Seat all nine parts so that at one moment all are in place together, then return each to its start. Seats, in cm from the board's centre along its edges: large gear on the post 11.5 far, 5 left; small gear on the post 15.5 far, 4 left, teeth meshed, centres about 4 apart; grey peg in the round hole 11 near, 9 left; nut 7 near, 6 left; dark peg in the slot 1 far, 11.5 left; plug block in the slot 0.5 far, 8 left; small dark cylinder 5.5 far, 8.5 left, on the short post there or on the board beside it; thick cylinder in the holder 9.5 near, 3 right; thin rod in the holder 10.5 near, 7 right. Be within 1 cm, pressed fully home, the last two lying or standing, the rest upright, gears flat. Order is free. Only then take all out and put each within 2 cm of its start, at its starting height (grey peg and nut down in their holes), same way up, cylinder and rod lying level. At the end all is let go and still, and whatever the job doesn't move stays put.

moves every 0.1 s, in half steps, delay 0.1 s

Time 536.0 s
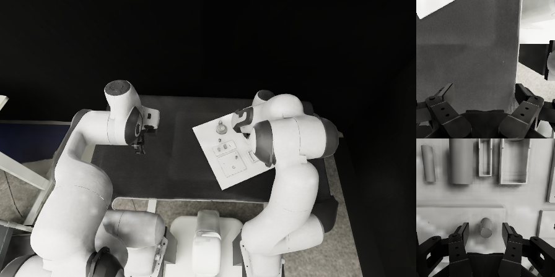C561 R556782414499600500409499459048e553641329 L436719368500600501497501400085e431635249

R485426475502500500494
R463460442500500498494
R446486408
R429498381
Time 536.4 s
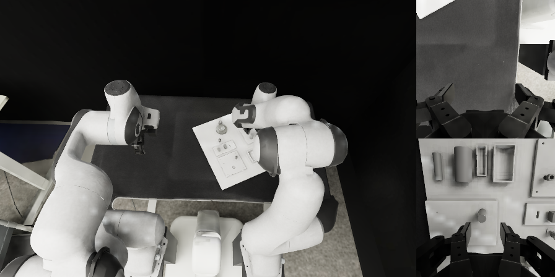C561 R551773409499600499408499460042e552635319 L436719368500600501497501400085e431635249

R418498368
R418492370
R420488371
R439500397506500500500
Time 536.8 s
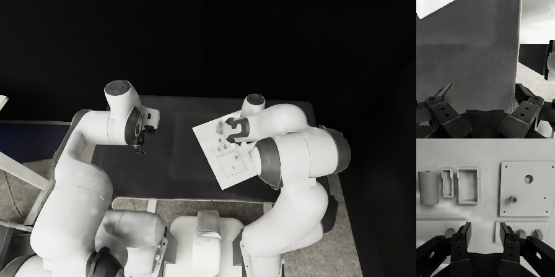C561 R540774394500600497409499460042e551632313 L436719368500600501497501400085e431635249

R458514422506500500500
R480540453506500500500
R495560478
R502562492
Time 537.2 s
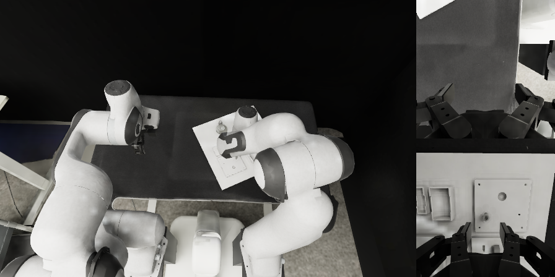C561 R535778384500600499409499459042e550631310 L436719368500600501497501400085e431635249

R500560498
R498546502
R496530504
R494518506
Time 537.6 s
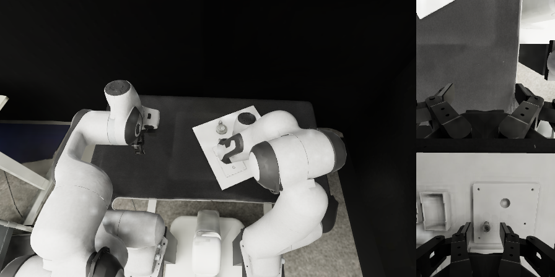C561 R536785383501600498409500459042e549633314 L436719368500600501497501400085e431635249

R492510508
R492506508
R492508508
R492508508
R494510508
R494510508
R494512508
R494512508
R494512508
